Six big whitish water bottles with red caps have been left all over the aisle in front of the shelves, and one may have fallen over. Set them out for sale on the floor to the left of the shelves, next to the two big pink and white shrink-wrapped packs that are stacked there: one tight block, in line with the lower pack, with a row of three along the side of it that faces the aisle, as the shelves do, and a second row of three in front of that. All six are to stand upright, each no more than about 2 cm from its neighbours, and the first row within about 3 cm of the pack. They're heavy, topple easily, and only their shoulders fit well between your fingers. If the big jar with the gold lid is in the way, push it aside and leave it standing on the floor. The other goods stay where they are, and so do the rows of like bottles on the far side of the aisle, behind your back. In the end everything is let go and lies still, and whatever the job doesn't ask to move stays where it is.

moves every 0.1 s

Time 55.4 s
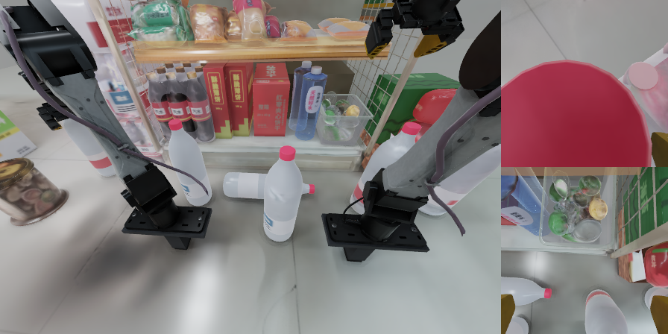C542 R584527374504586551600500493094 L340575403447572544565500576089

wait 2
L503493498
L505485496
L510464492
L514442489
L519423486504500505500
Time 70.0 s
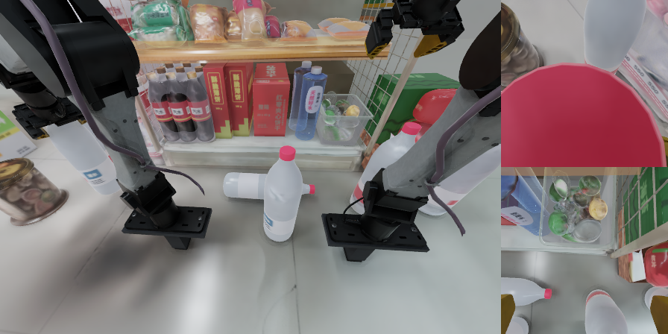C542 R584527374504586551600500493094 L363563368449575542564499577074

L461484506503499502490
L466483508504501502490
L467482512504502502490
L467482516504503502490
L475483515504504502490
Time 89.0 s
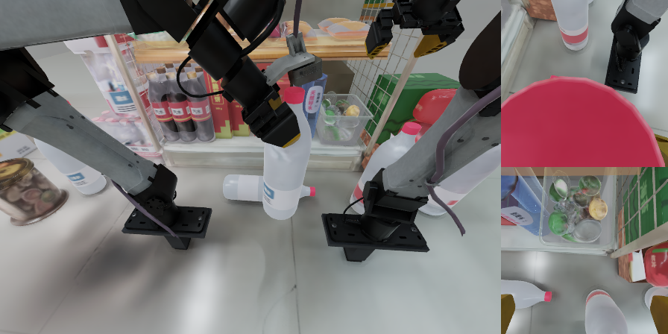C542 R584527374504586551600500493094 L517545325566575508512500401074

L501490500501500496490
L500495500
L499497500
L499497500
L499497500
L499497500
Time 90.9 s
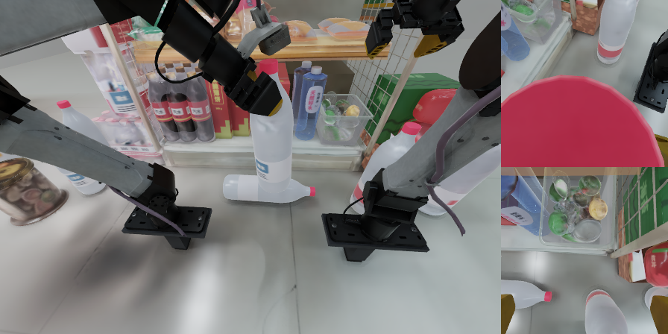C542 R584527374504586551600500493094 L508538341569568526535501406074

L471526530497484508490
L474525526496485508490
L474522526496485506490
L472520527497484505490
L475520523496486505490
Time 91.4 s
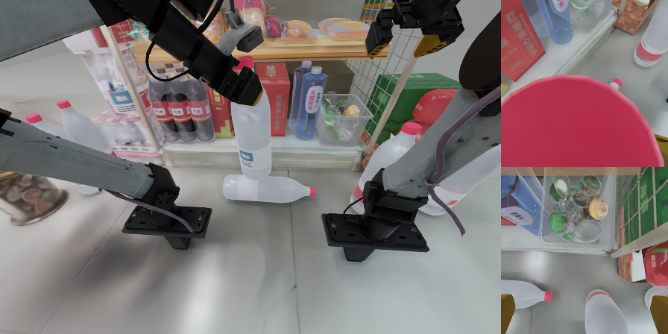C542 R584527374504586551600500493094 L497538354559569542557501418074

L473522523496485505490
L472524524495484505490
L475523520495486505490
L473522520494485505490
L470522521494484505490
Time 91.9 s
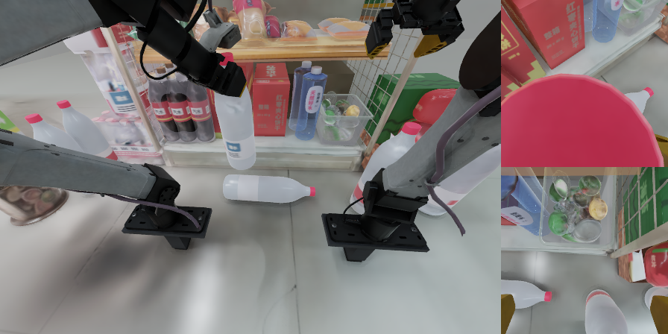C542 R584527374504586551600500493094 L486539364548569554574501433074

L474522517494486504490
L472521517494486504490
L468521518494484503490
L472521515494486503490
L470521513494485503490
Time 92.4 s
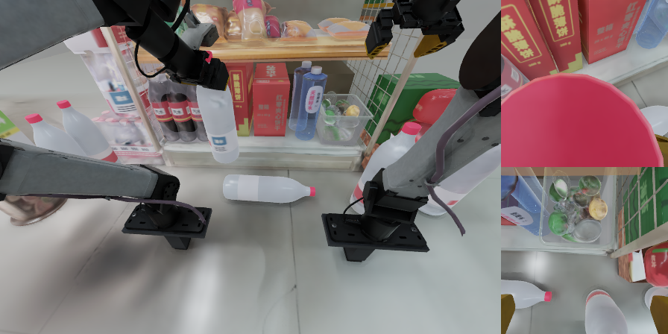C542 R584527374504586551600500493094 L473539373534569564588501453074

L467521513494484503490
L471521511494486502490
L468521509493485502490
L464522509493484502490
L469521506493486501490
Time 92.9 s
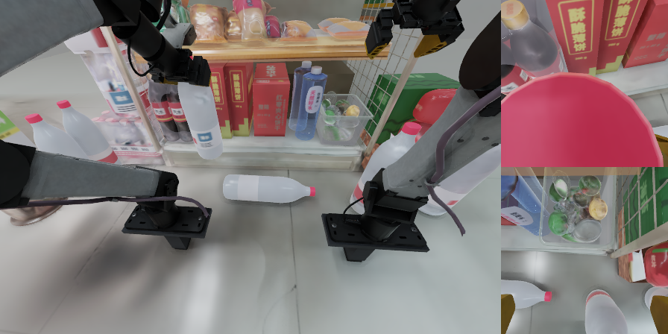C542 R584527374504586551600500493094 L459539378518569570597501475074

L467525504493485501490
L464528503493484501490
L469529502493486500490
L468532501493486500490
L467535501494485500490
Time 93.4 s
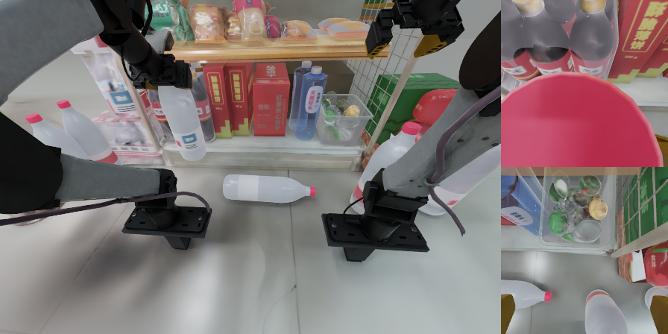C542 R584527374504586551600500493094 L444542380501569572600501497074

L469535500494486499490
L467537499493486499490
L465539498493485499490
L466538497494485499490
L466538497494485498490
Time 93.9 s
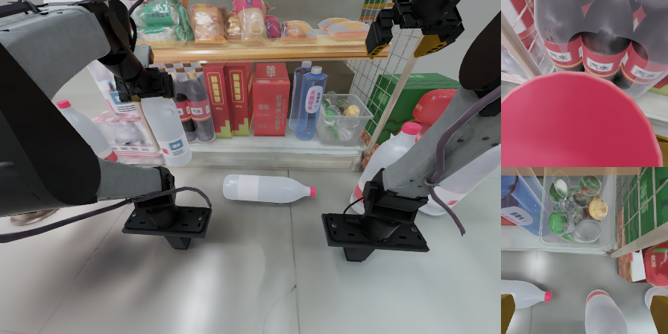C542 R584527374504586551600500493094 L429549381485569571598501520074

L465538497494485498490
L464538497494485498490
L463539499493486497490
L462542500492486497490
L461544500491486496490
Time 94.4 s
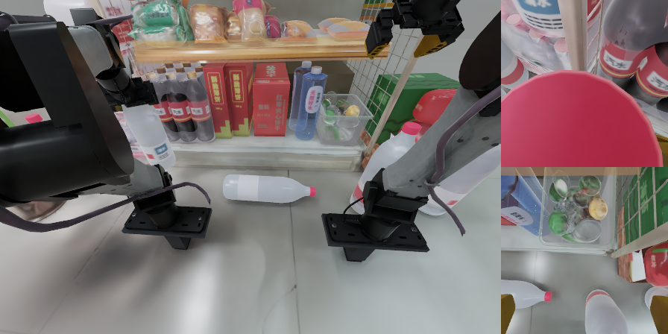C542 R584527374504586551600500493094 L413555382469567567591501542074

L474540498491490496490
L473534498492491495490
L468529500493490495490
L461525502495489496490
L471520501495492496490
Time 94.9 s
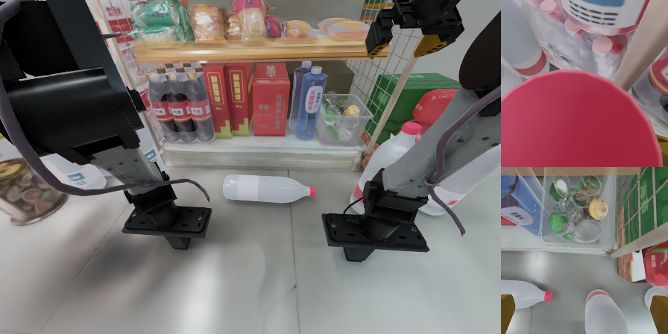C542 R584527374504586551600500493094 L399562382460571559583501555074

L471512504496493497490
L467506509497493498490
L462500514499493499490
L459494517501493500490
L458491518501494500490
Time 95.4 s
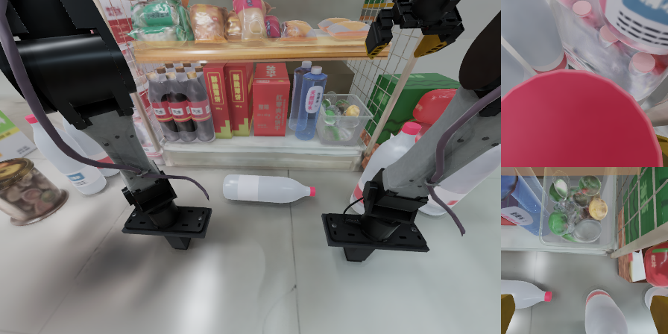C542 R584527374504586551600500493094 L385564386456573552577501564073

L462494517500495500490
L464497519500496499490
L466499522499497498490
L471500520
L473500521
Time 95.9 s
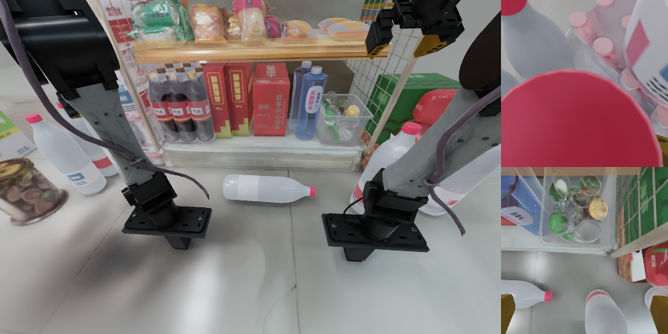C542 R584527374504586551600500493094 L371562394453573549573501568073

L475501521
L482511517
L489520511
L496529504
L500536500
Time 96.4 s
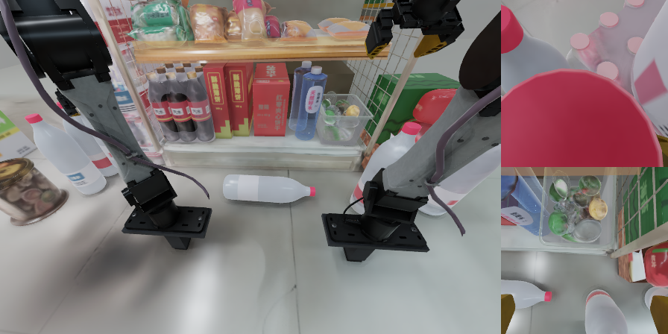C542 R584527374504586551600500493094 L363564401451570551573501568073

L504534496497500497490
L507540494496500495490
L507541493496500495490
L507541493496500495490
L508535493496500494490
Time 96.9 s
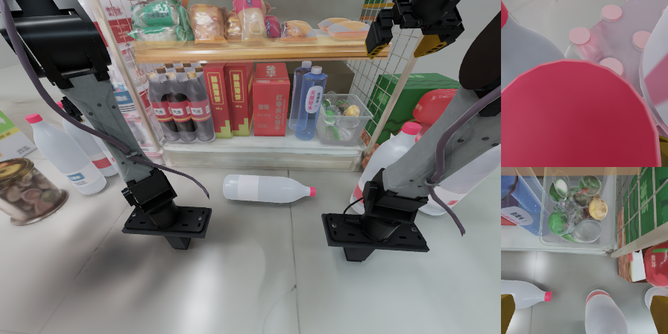C542 R584527374504586551600500493094 L363570401450569552573502568073

L508533493496500494490
L508531493496500495490
L508530494497500495490
L508528493496500495490
L509526493496500495490
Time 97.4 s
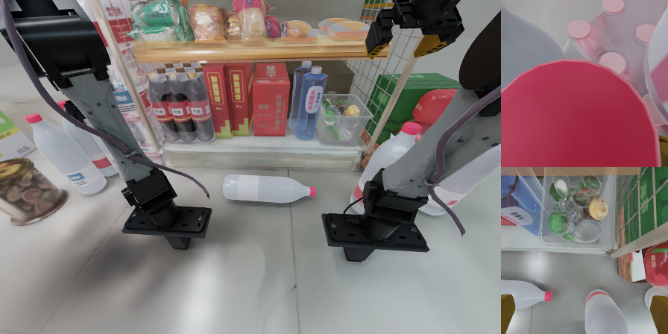C542 R584527374504586551600500493094 L363573401450569552573502568073

L509525492496500495490
L508524492496500495490
L508523492496500495517
L507521494496500495517
L506516496497500496514
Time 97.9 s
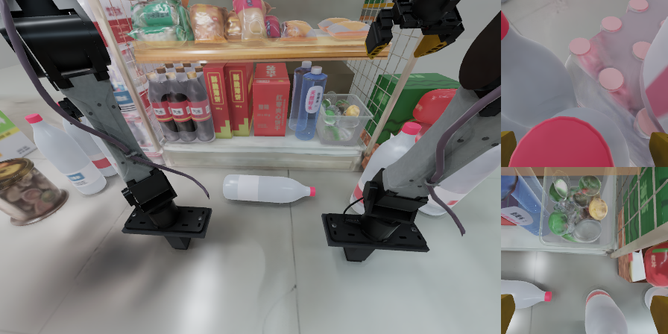C542 R584527374504586551600500493094 L361568403446564556573502569089

L513534488492500491500
L513544487490500489500
L511541489491500490500
L509529492492500492500
L505512495495500495500
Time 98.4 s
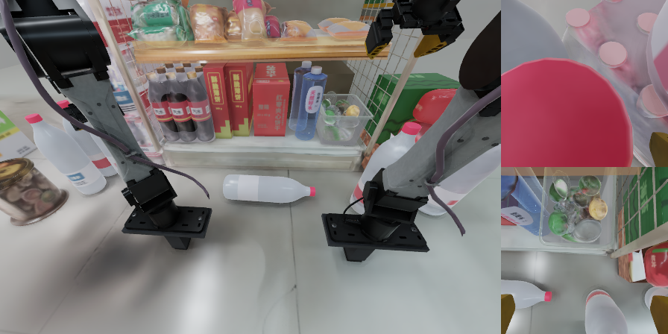C542 R584527374504586551600500493094 L364575400452572550573501569089

L502500498
L499496501
L498494502
L498494502
L498494502
L498494502
L498494502
L498494502
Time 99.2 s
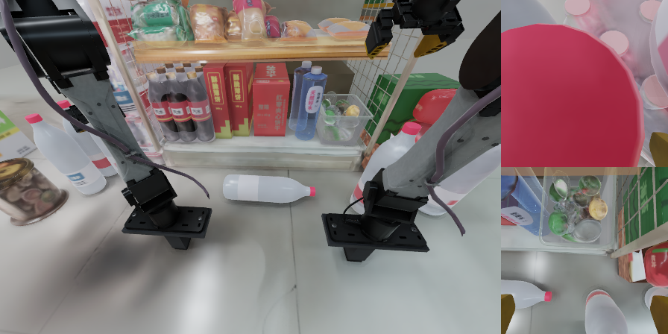C542 R584527374504586551600500493094 L365576399453573549573501569089

L498494502
L499496501
L499497501
hold
hold
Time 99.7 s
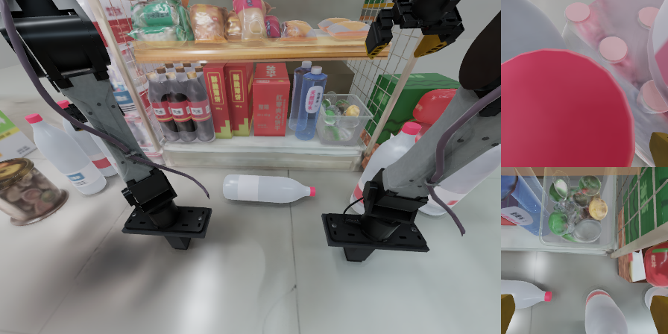C542 R584527374504586551600500493094 L364575400452572550573501569089

hold
hold
L502492498
L504484495
L507467492
L509451491502500502500
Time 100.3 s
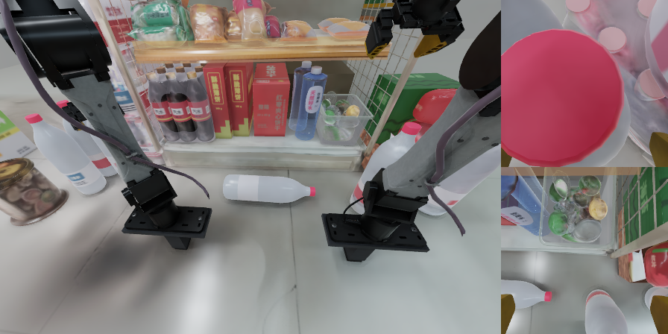C542 R584527374504586551600500493094 L367572397455576547573501569089

L508445492502501503500
L508450493501501503500
L511459492498502502500
L513464490496503501500
L521470489496505502500
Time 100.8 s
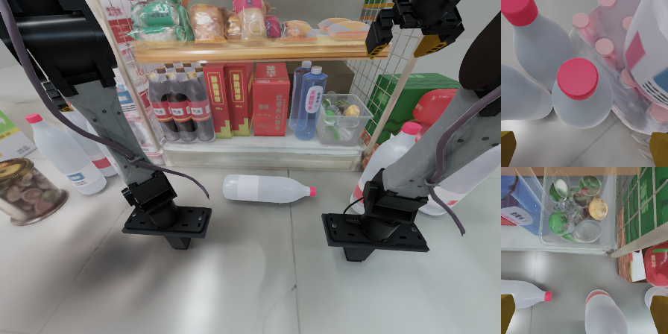C542 R584527374504586551600500493094 L372555392457578545573501568089

L530475490496508503500
L532482492495509503500
L534488493495510503500
L536493493495511503500
L541497491494512502500
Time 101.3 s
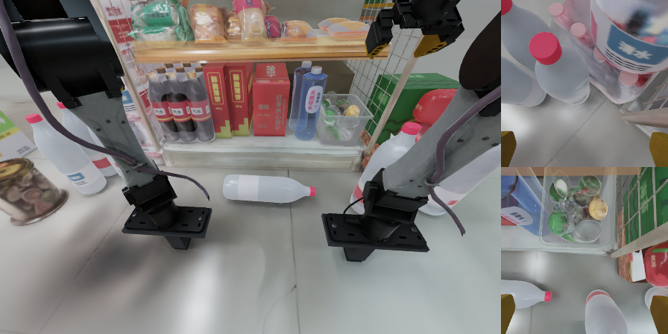C542 R584527374504586551600500493094 L386547389463580547581503559089

L531503491494509502500
L531509489492509501500
L534513487491510501500
L541512486490513501500
L530509489493510502500
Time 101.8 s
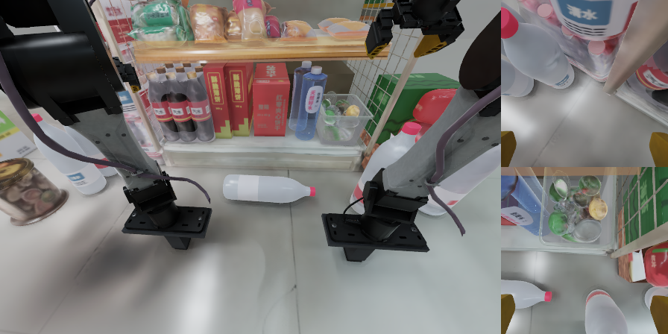C542 R584527374504586551600500493094 L401546385469583547588506546089

L530509489493511502500
L534512487491512502500
L540513486490515502500
L540510487491516503500
L540511487491517503500
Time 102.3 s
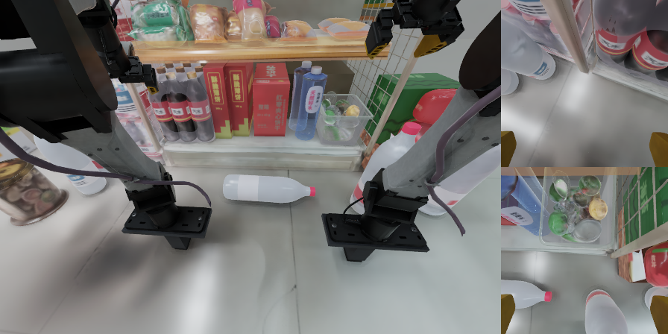C542 R584527374504586551600500493094 L417546381478586547596509528089

L533511489492515503500
L533511491492516503500
L535511493491518504500
L527511495492515504500
L527508497494516504500
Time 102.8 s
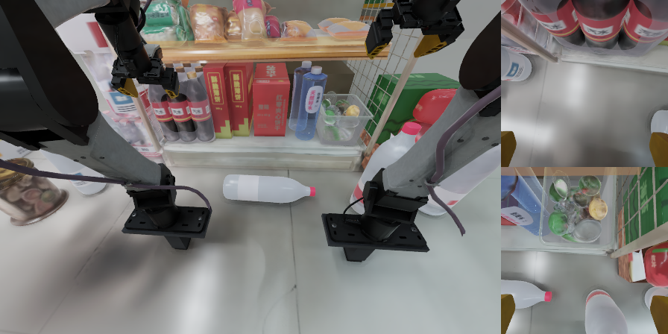C542 R584527374504586551600500493094 L432547379487589544599511505089

L531507499494518505500
L525506500495515504500
L526506501495516505500
L530506501494518506500
L524505501495515505500
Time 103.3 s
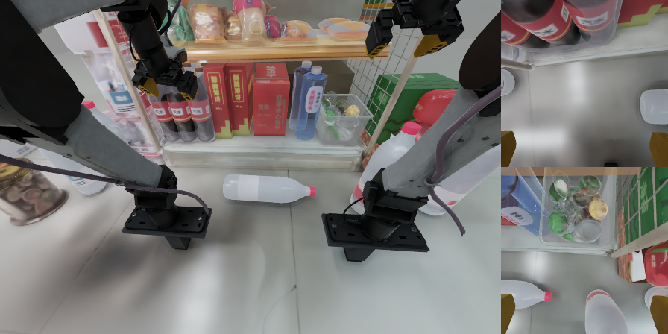C542 R584527374504586551600500493094 L446548378495591541597513481089

L525508499496515506500
L529512497496517506500
L524512497496515506500
L523517495495515506500
L527523492494517507500
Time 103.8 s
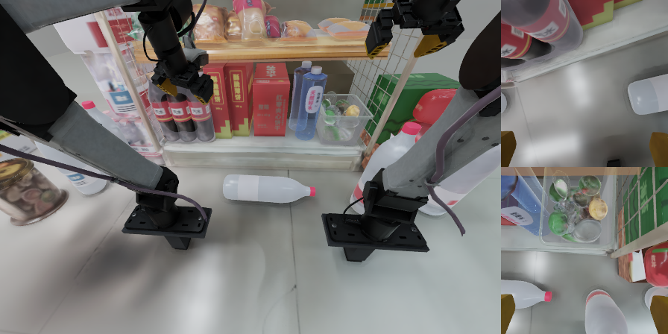C542 R584527374504586551600500493094 L458550377501592539591516461089

L523523492494515507500
L523526491494516508500
L526528489495517509500
L522526490495515508500
L521527488495515508500
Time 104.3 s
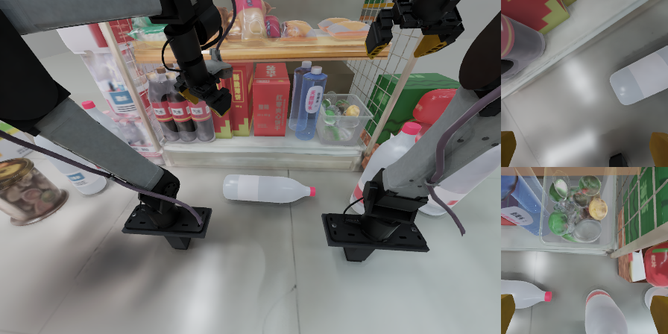C542 R584527374504586551600500493094 L470556373505594534579517441089

L524528486496517509500
L520526486496516508500
L520528485496516509500
L522529484497517509500
L519528485497515509500
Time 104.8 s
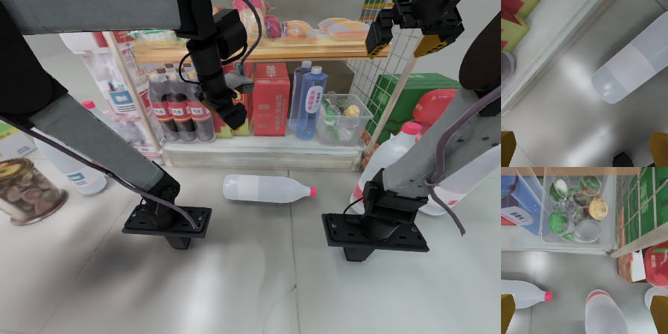C542 R584527374504586551600500493094 L481562367507595530563519425089

L519529486497515510500
L523530486498517510500
L521529487498516510500
L521530488498515511500
L525530490499515511500
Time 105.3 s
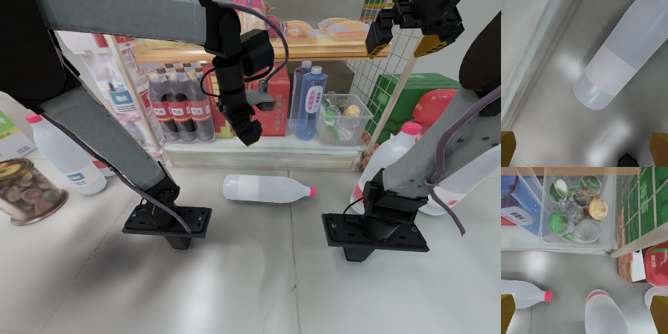C542 R584527374504586551600500493094 L493570361506596526545521413089

L527531490499516511500
L528530491499516510500
L531526492500515509500
L532523494501514508500
L534522494502514507500
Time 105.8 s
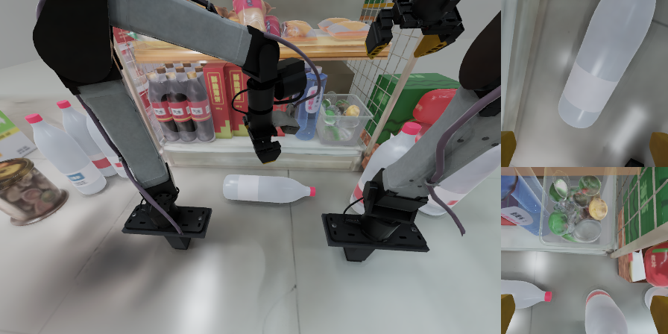C542 R584527374504586551600500493094 L506580357501598522526521406089

L534522494502514508500
L530521495502513507500
L531522495502512507500
L532522495503512507500
L529521495503511507500
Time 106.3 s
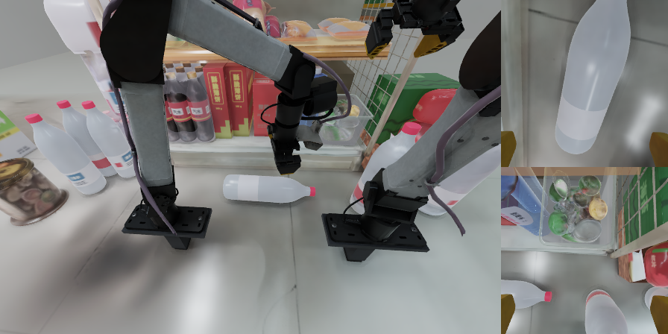C542 R584527374504586551600500493094 L520588353497598522510522403089

L528522494503511507500
L531523495503511508500
L526521495503509507500
L525524494502509508500
L525524494503509509500
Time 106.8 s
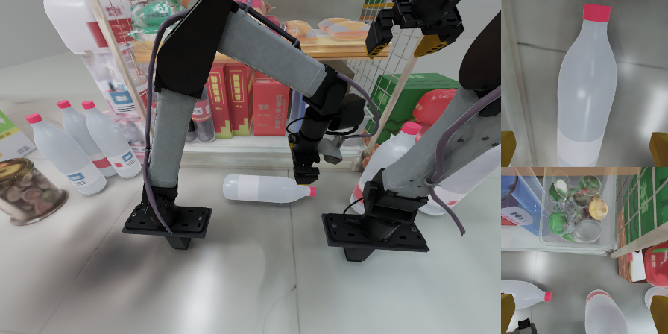C542 R584527374504586551600500493094 L533594351495597523499523403089

L522522496503508508500
L514526497503507508500
L508527501503506508500
L506527502502505508500
L504526501502505508500
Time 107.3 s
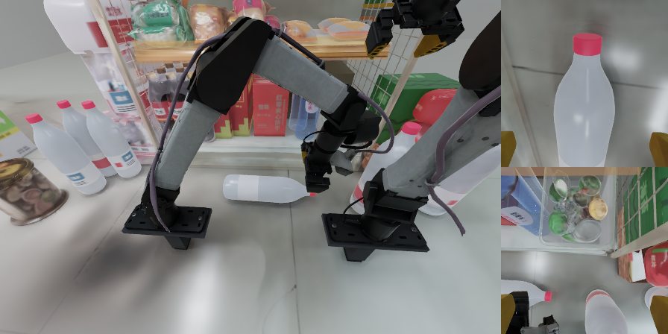C542 R584527374504586551600500493094 L541602350491596525492524403089

L503522500502504506500
L499519500502504506500
L497518501502503506500
L496518502502503505500
L496518502502503505500
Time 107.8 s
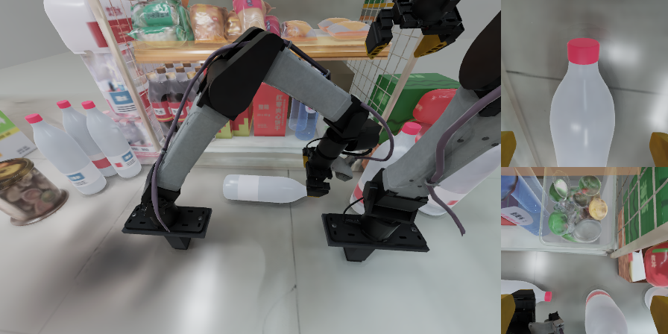C542 R584527374504586551600500493094 L542606351488596525491524403089

L495518502502503505500
L495518502502503505500
L495516502502502505500
L495514502502502505500
L495512502502502504500
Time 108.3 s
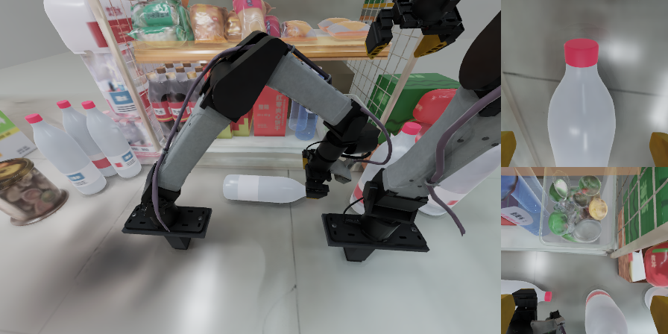C542 R584527374504586551600500493094 L541608351487596525490524403089

L496511502502502504500
L496510502502502504500
L496510502502502504500
L497509501502502503500
L498505500
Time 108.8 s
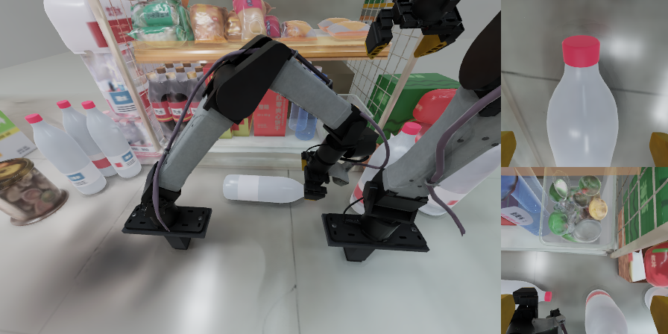C542 R584527374504586551600500493094 L541610351484595527488525404089

L499502500
L498502499
L498502498
L498502498
L498502498
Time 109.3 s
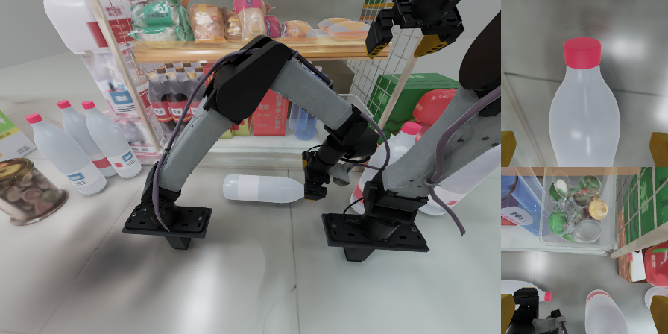C542 R584527374504586551600500493094 L541610351485595528487526404089

L498502499
L498502499
L498502499
L498502499
L499501499
L499501500
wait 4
L500505502
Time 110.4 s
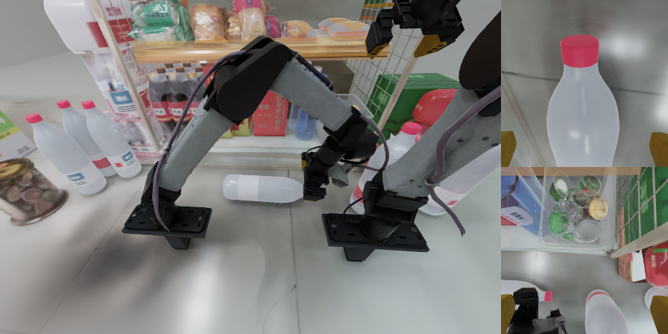C542 R584527374504586551600500493094 L540611351484595528487526404089

L500511504
L499521507
L496529510
L494533512
L491534514
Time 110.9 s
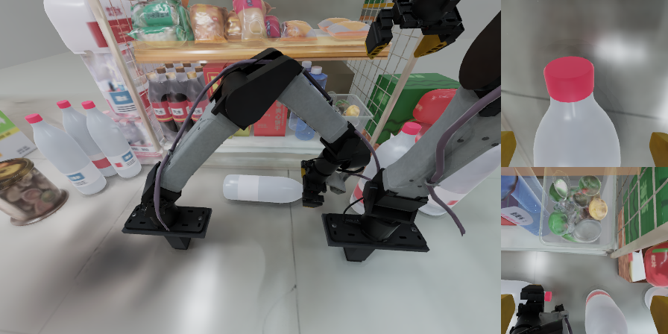C542 R584527374504586551600500493094 L541622353486595528487526404089

L491527514
L492521512
L495510508
L497504506
L498500505
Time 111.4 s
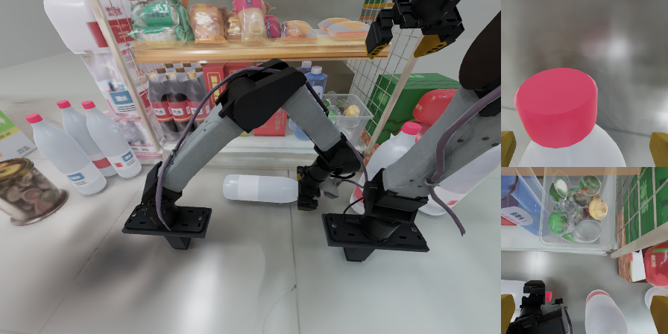C542 R584527374504586551600500493094 L539628355484595527486525404089

L499499506
L498500506
L499499506
L499500505
L500499503
L500499501500500500460
L501499500500500500460
